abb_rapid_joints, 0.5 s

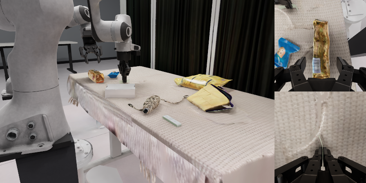R joints 37 33 7 -115 -7 148 3, 430 170 26, 0 0 -100, 1 -100 0, 2. L joints 6 -7 26 -157 -26 134 98, 314 373 108, 0 -42 -91, -100 0 0, 60. Camera 6 -824 287, 43 85 -29, 89 -45 0
T_ROB_R: MoveAbsJ [37.1,32.9,6.8,-115.3,-7.2,148.0,3.5], vmax, fine, tool0;
T_ROB_R: g_MoveTo 2.0;
T_ROB_L: MoveAbsJ [6.3,-6.6,25.8,-156.6,-25.8,134.1,97.8], vmax, fine, tool0;
T_ROB_L: g_MoveTo 60.3;

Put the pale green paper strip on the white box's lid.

T_ROB_R: MoveAbsJ [35.5,20.9,7.5,-123.1,-4.4,143.6,5.9], vmax, fine, tool0;
T_ROB_R: g_MoveTo 0.0;
T_ROB_L: g_MoveTo 59.8;
